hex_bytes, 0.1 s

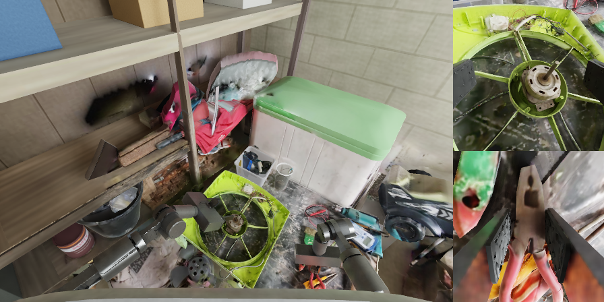R 383 998 345, 16 99 -3, 97 -17 -15, 27. L -5 810 517, 62 64 46, 60 0 -80, 94. Base. Camera 1023, 1 67 74, 100 -1 0

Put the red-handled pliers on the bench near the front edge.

800800800800800800FFF800800800800800800000800800800
